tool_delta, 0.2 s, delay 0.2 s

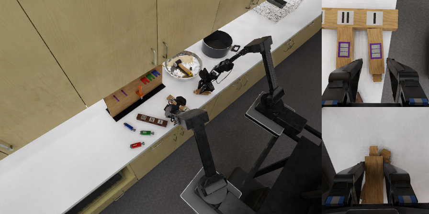R 280 1091 798, -46 87 -17, -34 0 94, 30. L 117 1085 589, 35 85 39, 74 0 -67, 42. Camera 1132, 0 86 52, 100 0 0

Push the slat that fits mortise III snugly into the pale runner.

R512499481501501500486 L513501499496508490518
